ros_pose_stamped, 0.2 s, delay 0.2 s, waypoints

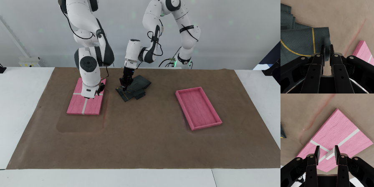R 537 -306 152, -19 -15 -97, 62 -79 0, 35. L 432 -129 80, 59 -23 -78, 54 -61 58, 11. Camera 1056 -56 894, -58 4 -81, 2 100 3
right_pose: {position: {x: 0.5366, y: -0.3064, z: 0.1515}, orientation: {x: 0.938, y: 0.323, z: -0.116, w: 0.042}}
right_gripper: {position: 0.0351}
left_pose: {position: {x: 0.4319, y: -0.1293, z: 0.0799}, orientation: {x: 0.864, y: 0.377, z: 0.237, w: 0.235}}
left_gripper: {position: 0.0109}

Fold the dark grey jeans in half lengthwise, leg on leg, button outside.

right_pose: {position: {x: 0.5366, y: -0.3063, z: 0.1513}, orientation: {x: 0.941, y: 0.317, z: -0.114, w: 0.038}}
right_gripper: {position: 0.0355}
left_pose: {position: {x: 0.4283, y: -0.1283, z: 0.0886}, orientation: {x: 0.858, y: 0.372, z: 0.258, w: 0.243}}
left_gripper: {position: 0.0004}
